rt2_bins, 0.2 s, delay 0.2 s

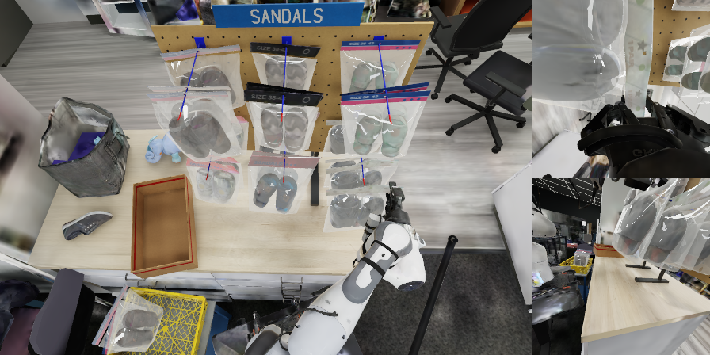R 348 -515 466, 88 -42 -23, 21 -8 97, 46. Camera 10 -1 1447, 48 -12 -87, -35 -94 -6

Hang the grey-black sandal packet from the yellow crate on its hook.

0 128 128 128 128 128 128 236
